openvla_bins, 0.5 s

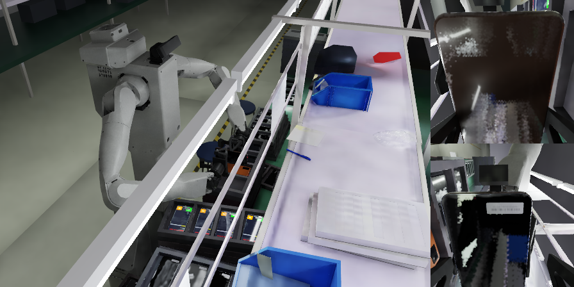R 49 67 1894, 35 -53 77, -1 -82 -57, 89. L 83 64 1917, -35 58 -74, 4 80 60, 78. Camera 1603, 0 -83 -56

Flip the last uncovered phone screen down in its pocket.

112 158 83 128 144 138 255 122 139 128 175 138 118 182
